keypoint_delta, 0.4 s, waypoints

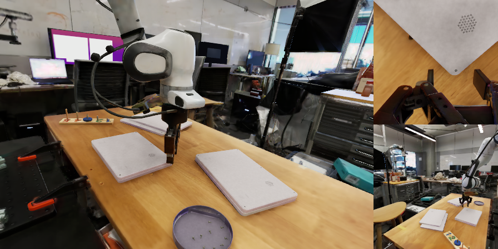R -21 297 529, 0 100 -2, 10 2 99, 52. Camera 333, 3 34 94, 100 -8 0

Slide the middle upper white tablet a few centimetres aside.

R501512502498501498500500507
